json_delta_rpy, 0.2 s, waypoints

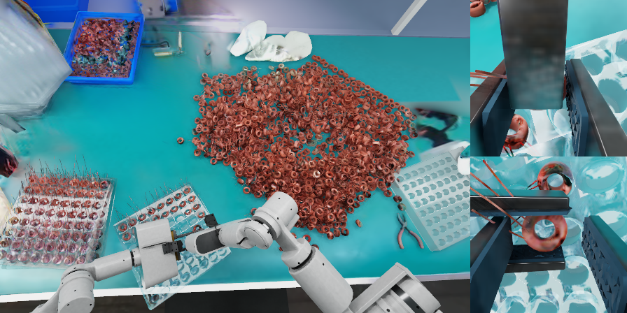R 447 74 67, 5 39 -92, 26 -89 -37, 39. L 446 82 52, 25 -86 -44, -97 -21 -14, 25. Camera 416 17 792, 37 -7 -93, -6 -100 5

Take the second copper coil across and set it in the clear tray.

{"right": {"position": {"x": -0.2, "y": -4.0, "z": 10.0}, "rotation": {"roll": 0.0, "pitch": 0.1, "yaw": 0.2}}, "left": {"position": {"x": 0.1, "y": 2.0, "z": -4.0}, "rotation": {"roll": -0.1, "pitch": 0.1, "yaw": 0.2}, "grip": 0.17}}
